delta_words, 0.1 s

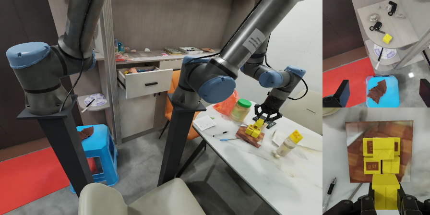R 638 466 621, 0 100 1, 75 0 -67, 28. L -567 -51 840, -11 86 49, 97 -1 23, 87. Camera 620, 6 57 82, 99 -11 0

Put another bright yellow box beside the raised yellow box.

R right 2 down 5 away 1 tipaway 0 close 28 L open 1
